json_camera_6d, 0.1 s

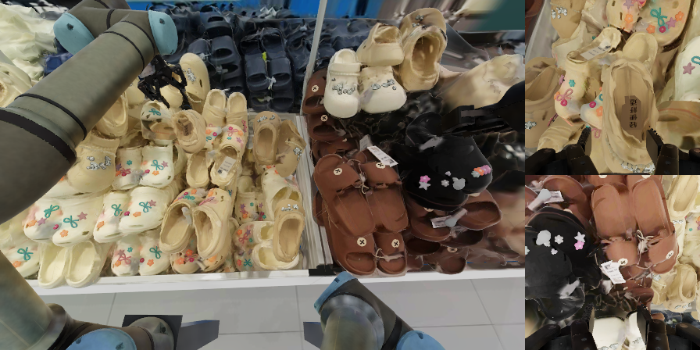R 368 -85 424, 1 7 100, -100 -1 1, 48. L -283 -244 732, 26 55 79, -92 40 2, 60. Camera 1688, 0 -53 -85
{"right": {"position": [0.368, -0.085, 0.424], "rotation": [-0.010, 0.998, -0.068, -1.000, -0.009, 0.007], "gripper": 0.048}, "left": {"position": [-0.283, -0.244, 0.732], "rotation": [0.304, 0.733, -0.608, -0.916, 0.400, 0.023], "gripper": 0.060}}

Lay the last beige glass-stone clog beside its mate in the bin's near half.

{"right": {"position": [0.367, -0.085, 0.424], "rotation": [-0.010, 0.998, -0.067, -1.000, -0.010, 0.007], "gripper": 0.048}, "left": {"position": [-0.273, -0.221, 0.764], "rotation": [0.304, 0.732, -0.610, -0.916, 0.401, 0.024], "gripper": 0.060}}
